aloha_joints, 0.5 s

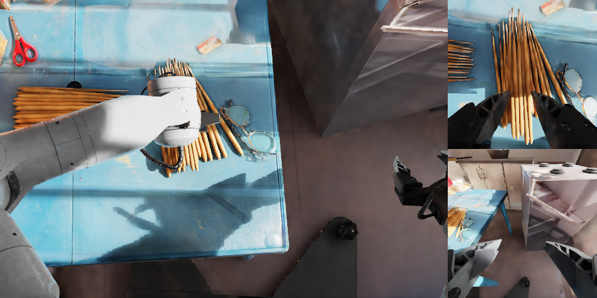R joints -118 -80 124 -134 -1 50 47, 356 -303 158, 78 22 -59, 25 -97 -3, 79. L joints 17 -47 8 -100 -145 14 69, 419 141 45, 20 3 -98, 18 -98 0, 38. Camera 97 30 1099, 26 2 -97, 8 -100 0
[0.301, -0.821, 0.139, -1.740, -2.524, 0.240, 1.209, 0.48, -2.062, -1.389, 2.159, -2.332, -0.019, 0.868, 0.827, 1.00]

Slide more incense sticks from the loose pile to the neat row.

[0.262, -0.641, 0.186, -1.800, -2.296, 0.542, 0.965, 0.42, -2.062, -1.389, 2.159, -2.332, -0.019, 0.868, 0.827, 1.00]
